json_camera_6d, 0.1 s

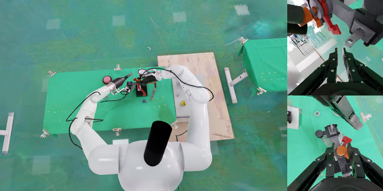R -43 -122 1253, -63 6 77, 25 -93 28, 29. L -109 -176 1308, 52 -47 72, -67 30 68, 12. Camera 1415, 0 -30 -95
{"right": {"position": [-0.043, -0.122, 1.253], "rotation": [-0.734, -0.370, -0.569, 0.251, -0.927, 0.278], "gripper": 0.029}, "left": {"position": [-0.109, -0.176, 1.308], "rotation": [0.534, 0.831, 0.156, -0.668, 0.301, 0.680], "gripper": 0.012}}

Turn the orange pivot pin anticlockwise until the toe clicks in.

{"right": {"position": [-0.044, -0.122, 1.252], "rotation": [-0.719, -0.418, -0.554, 0.317, -0.908, 0.274], "gripper": 0.028}, "left": {"position": [-0.109, -0.176, 1.308], "rotation": [0.533, 0.832, 0.156, -0.668, 0.301, 0.680], "gripper": 0.012}}
